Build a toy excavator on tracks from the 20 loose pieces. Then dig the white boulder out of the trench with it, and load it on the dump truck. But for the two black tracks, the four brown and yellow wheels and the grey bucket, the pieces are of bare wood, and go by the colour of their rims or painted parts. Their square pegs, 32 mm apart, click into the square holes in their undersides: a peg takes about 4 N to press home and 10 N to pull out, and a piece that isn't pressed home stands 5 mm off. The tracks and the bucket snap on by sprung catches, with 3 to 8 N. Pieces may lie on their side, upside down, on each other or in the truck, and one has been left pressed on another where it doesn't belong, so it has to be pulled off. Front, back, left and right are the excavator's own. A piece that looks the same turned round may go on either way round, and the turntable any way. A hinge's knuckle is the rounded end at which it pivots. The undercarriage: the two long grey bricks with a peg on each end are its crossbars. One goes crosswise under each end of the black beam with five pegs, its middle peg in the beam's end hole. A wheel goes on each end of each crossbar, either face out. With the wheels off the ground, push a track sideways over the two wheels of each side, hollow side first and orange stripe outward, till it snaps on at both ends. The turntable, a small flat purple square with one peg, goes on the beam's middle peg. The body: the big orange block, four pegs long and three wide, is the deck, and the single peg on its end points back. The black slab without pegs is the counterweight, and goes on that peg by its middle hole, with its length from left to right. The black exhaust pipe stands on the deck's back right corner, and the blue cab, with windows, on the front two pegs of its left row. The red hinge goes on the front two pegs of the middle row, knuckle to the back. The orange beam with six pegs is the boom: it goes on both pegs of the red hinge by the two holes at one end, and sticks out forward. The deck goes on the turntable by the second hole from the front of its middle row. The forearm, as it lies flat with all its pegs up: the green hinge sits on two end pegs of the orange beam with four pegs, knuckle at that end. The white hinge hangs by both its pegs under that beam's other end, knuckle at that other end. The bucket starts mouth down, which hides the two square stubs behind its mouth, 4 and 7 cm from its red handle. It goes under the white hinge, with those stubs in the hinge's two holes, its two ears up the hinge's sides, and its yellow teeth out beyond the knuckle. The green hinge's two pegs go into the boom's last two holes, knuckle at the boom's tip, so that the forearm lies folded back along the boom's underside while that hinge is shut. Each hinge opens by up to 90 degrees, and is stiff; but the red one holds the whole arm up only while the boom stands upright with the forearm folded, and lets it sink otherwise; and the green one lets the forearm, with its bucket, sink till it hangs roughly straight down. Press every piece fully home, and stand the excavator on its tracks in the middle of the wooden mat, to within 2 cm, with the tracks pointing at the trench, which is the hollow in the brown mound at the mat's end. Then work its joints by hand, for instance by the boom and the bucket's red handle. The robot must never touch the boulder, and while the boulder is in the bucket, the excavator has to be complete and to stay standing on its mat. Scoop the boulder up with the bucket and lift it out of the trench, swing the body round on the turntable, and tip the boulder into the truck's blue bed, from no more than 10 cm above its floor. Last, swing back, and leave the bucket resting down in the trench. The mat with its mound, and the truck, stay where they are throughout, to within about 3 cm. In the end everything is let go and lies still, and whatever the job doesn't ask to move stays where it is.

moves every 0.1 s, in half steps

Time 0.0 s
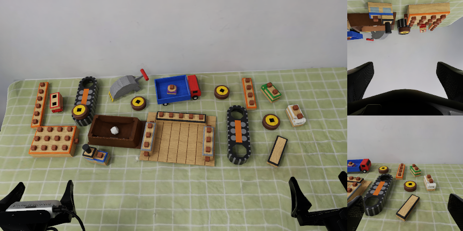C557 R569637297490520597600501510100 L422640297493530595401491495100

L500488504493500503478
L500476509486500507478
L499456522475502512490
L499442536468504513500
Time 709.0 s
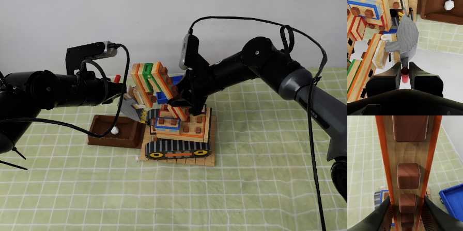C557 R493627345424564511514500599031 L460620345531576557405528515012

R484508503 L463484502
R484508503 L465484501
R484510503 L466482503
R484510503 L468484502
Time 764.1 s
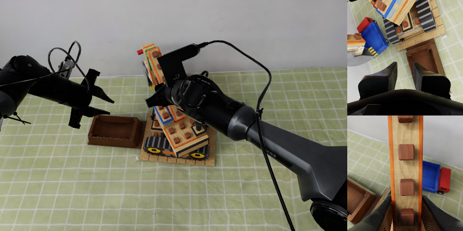C557 R490632356469568566590498544031 L450638347549583526462547421024

R490500487500464500500 L440472484543520517500
R490500487499464498500 L439474482542520518500
R491498486499464498500 L440476480542518520500
R491500486498464501500 L442478476541518523500
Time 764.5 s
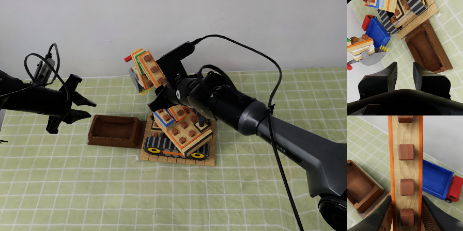C557 R488632354457569558579497561031 L440634342544581539448559438024

R491500485498464501500 L443482473540518525500
R492498484498464501500 L445482473540516528500
R492500484498464501500 L447486472538516529500
R494500483497462499500 L449488471537516531500
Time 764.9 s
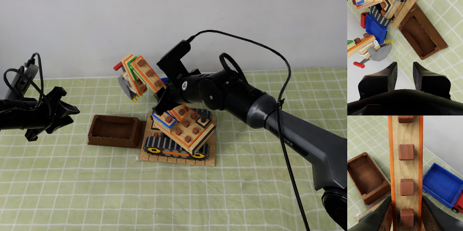C557 R486632352446568549565498576031 L431631337538577551433561457024

R494500483497462499500 L450490468533514533500
R492498484497460499500 L450492468532514536500
R494498483497460499500 L451494466530512537500
R493498481498460501500 L453496465529512539500
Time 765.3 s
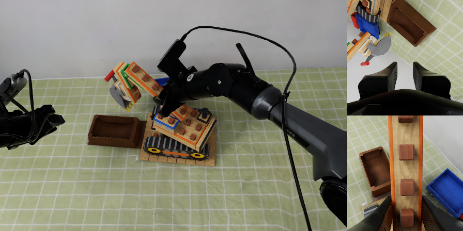C557 R485632350438569537548497587031 L423630330528574561419552474024

R496498482498460501500 L457500465528512540500
R496498482496460502500 L459502464526512541500
R498498481496458502500 L459504464524510542500
R500498480498458501500 L459506464522510543500
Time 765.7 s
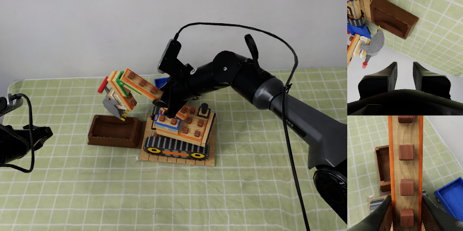C557 R484632348432569525532498595031 L418630324518571568408537486024

R500496485498470501500 L471504476514506531500
R501496488496478502500 L475504479513504527500
R502496490497482504500 L476504478512502525500
R502496490497482504500 L476506478511502528500
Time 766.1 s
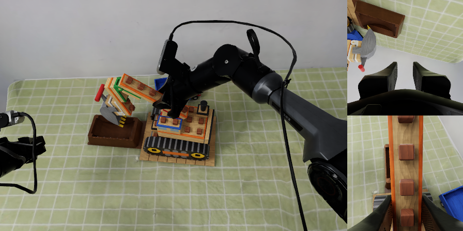C557 R484632347430570516520497598031 L414631319510568572403522493024

R503496492497486504500 L482504486507502521500
R503496492497488504500 L483504488506500517500
R504496494497490504500 L483506488505500515500
R504496494497490504500 L485506487505500515500
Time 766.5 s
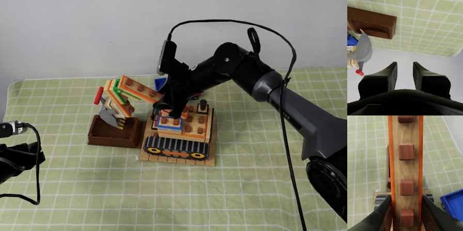C557 R484632346430570513516497599031 L412632316504567574401510496024

R504496494495490504500 L485506487505500515500
R504496494495490504500 L485506487507498514500
R504496494497492504500 L486506489507498514500
R502496495 L489502494505498511500
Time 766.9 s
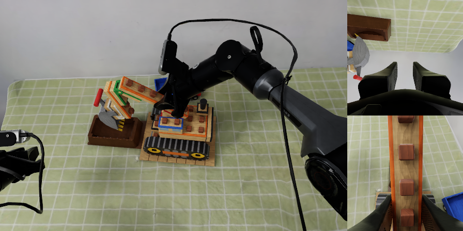C557 R484632346428569510511498599031 L410633314500565576400502498024

R501496497 L490500498504498505500
L494500501
L496500500
hold
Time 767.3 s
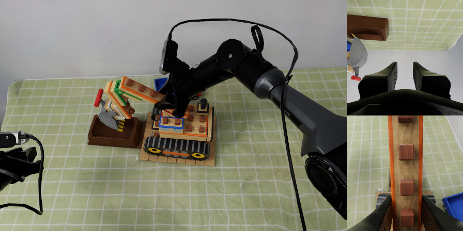C557 R484632346428569509511498599031 L410633314499565576400500498024

hold
hold
hold
hold
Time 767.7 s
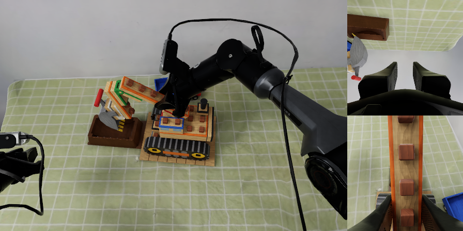C557 R484632346428569509511498599031 L410633314499564577400501498024

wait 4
R497500499
R497502499
R496504500
R494506501
R491510500
R487512501
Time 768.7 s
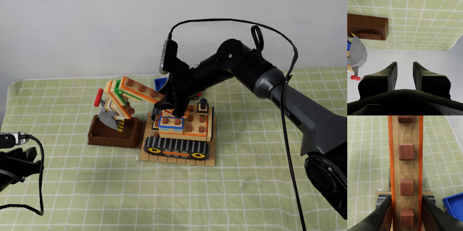C557 R484632346428569509511499599031 L409633314498564577400501497024

R486516502
R486518502
R486520502
R486522504
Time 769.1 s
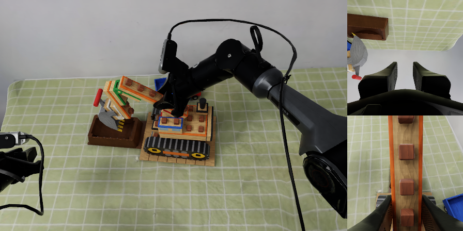C557 R484632346427568509511499599031 L409633314498564577400501497024

R486522504501502497500
R488524503
R490522502
R490522502
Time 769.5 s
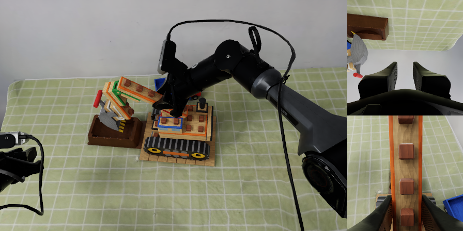C557 R483633346427568509511499599031 L409633314498564577400501497024

R490520502
R490520502
R495518503
R498514501
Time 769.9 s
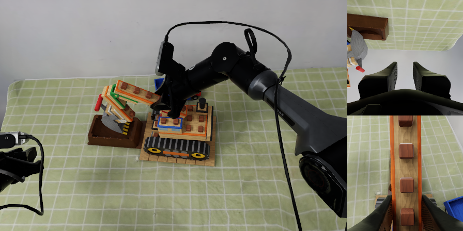C557 R482634347428568509512499599031 L409633314498564577400501497024

R501510502
R503508501
R503506501
R504506500
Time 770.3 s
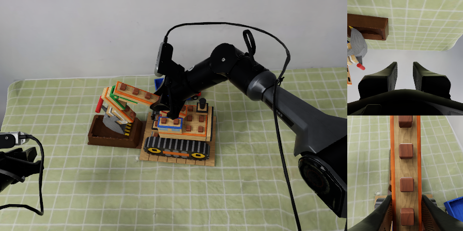C557 R481634347428568510512499599031 L409633314498564577400501497024

R504504500
R504504500
R502504499
R502504499
R502504499
R502504499
R502504499
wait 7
R500500500500500500518
R500500500500500500518
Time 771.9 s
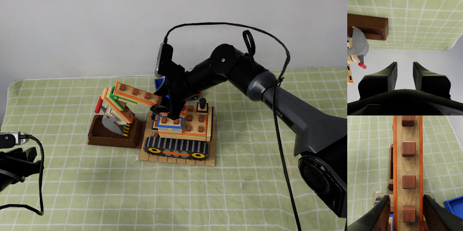C557 R482635347428569510511498599043 L409633314498564577400501497024

R499498498498502501509
R497496499
R497496499
R498494501
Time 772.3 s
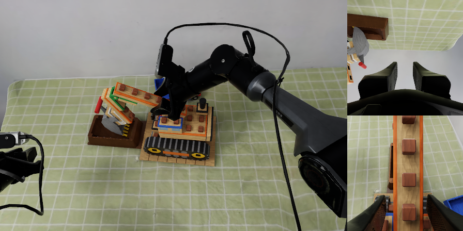C557 R482636347429569510511498599048 L409633314498564577400501497024

R502492499
R506488499
R512482497
R517476494
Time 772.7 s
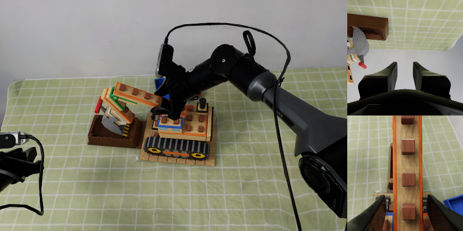C557 R482635347429569510512498599048 L409633314498564577400501497024

R526468494
R531464490
R536462488
R538460487
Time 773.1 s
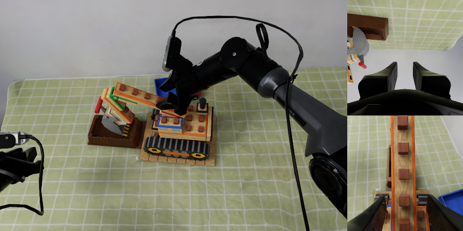C557 R487630347428568511513497599048 L409633314498564577400501497024

R544462510494504501500
R551464534490512502500
R539472532492510502500
R537500542489512501500
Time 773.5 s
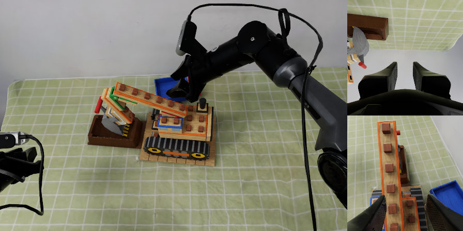C557 R493624352427567514519501598048 L409633314498564577400501497024

R536524549487514501500
R536534554487516500500
R527526538489512501500
R519524526492508502500
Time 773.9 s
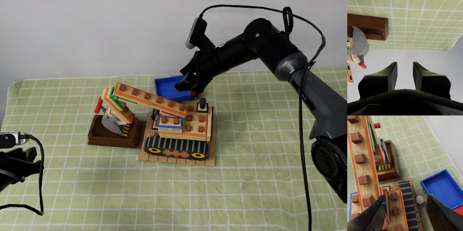C557 R498629359429568516528507596048 L409633314498564577400501497024

R516524521494506501500
R516524521496506502500
R514522520496506502500
R513518518497506504500
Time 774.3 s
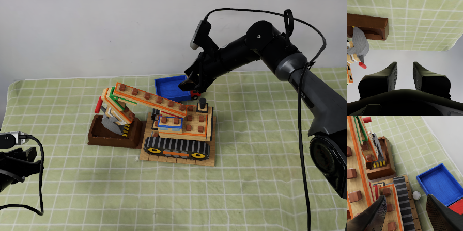C557 R501632362429569517531509595048 L409633314498564577400501497024

R509518515
R509518514497504504500
R509518514
R508518512498504501500
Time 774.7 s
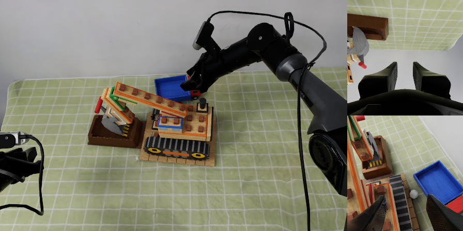C557 R502634364429568517533510594048 L409633314498564577400501497024

R508516512
R504512509
R503508505
R502504504
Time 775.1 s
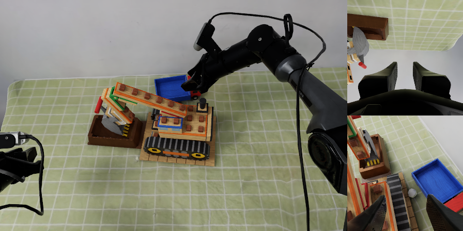C557 R503636365429569518534511594048 L409633314498564577400501497024

R502504504
R502504504
R502502504
R502502504
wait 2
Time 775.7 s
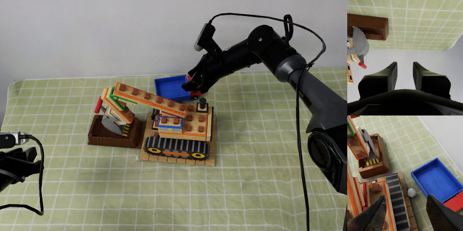C557 R503637365429569518534511593048 L409633314498564577400501497024

hold
hold
R500498500500500500488 L512500503499506503500
R500498500500500500488 L525500506497514504500
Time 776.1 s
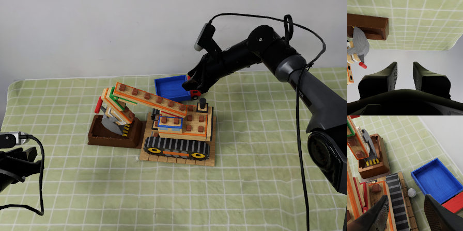C557 R503637365429568518534511593040 L410633314499564577400501498024

R500498500500500500494 L544498510494528507500
L561498511492538511500
L571496511490544511500
L576496507488548512500
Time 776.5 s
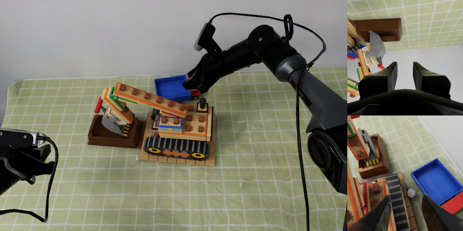C557 R503637365429568518534511594037 L420632316510566575402495518024

L576500502488548512500
L575502500488546512500
L573502497488546512500
L572502493488546512500
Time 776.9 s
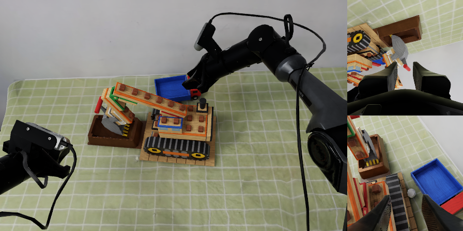C557 R503636365429568518534511594037 L432631316524570567410489543024

L572502489488546512500
L570502485489546514500
L569500483490546516500
L566502480490544516500
